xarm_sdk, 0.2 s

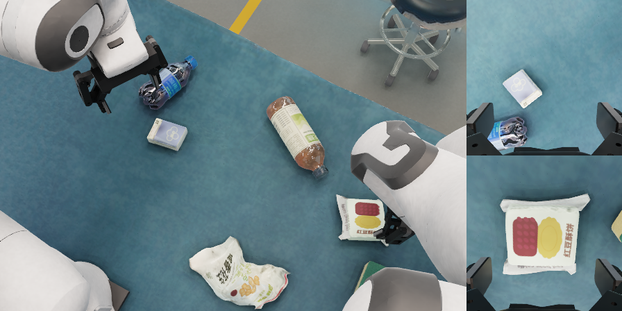R 400 -192 89, -11 21 -97, -90 -44 0, 85. L 329 273 259, -6 -11 -99, -86 52 0, 85. Camera 30 -77 1008, 35 18 -92, 46 -89 0
right.set_servo_cartesian([400.1, -191.8, 88.9, 179.8, 13.7, -64.2])
right.set_gripper_position(849)
left.set_servo_cartesian([329.3, 273.3, 259.0, -179.8, -7.0, -121.3])
left.set_gripper_position(849)

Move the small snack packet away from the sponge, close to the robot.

right.set_servo_cartesian([402.1, -188.7, 83.6, 179.8, 13.7, -66.2])
right.set_gripper_position(847)
left.set_servo_cartesian([329.6, 273.2, 258.9, -179.8, -7.0, -121.3])
